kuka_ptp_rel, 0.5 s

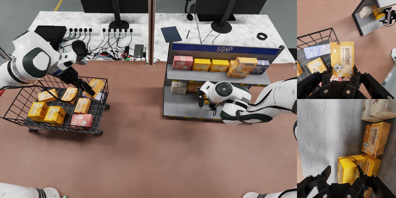R joints 19 18 -5 -130 -54 163 -26, 581 -377 85, 41 -15 -90, 91 6 41, 78. L joints -8 -10 -6 -127 -29 117 29, 471 314 314, -5 -43 -90, -49 -77 40, 58. Camera -6 10 1011, 54 1 -84, 2 -100 0

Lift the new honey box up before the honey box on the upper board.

R: PTP_REL {A1 0.03, A2 -1.62, A3 0.42, A4 -1.85, A5 0.76, A6 -0.48, A7 2.14}
R: GRIP(77.9)
L: GRIP(17.9)
